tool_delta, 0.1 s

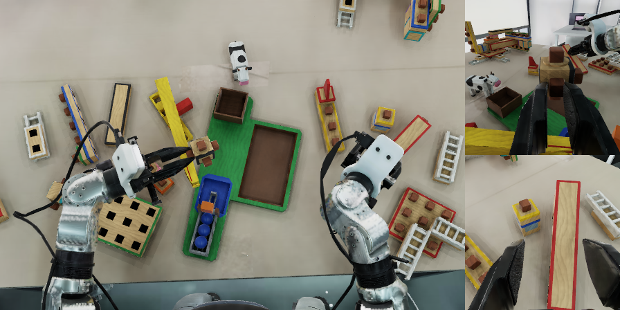R 263 852 279, 56 46 68, 77 1 -64, 54. L -75 782 249, 93 -1 37, 37 -2 -93, 13. Camera 928, 0 95 31, 100 0 0

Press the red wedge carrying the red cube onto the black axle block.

R496512504495501502501 L500500500500500500487
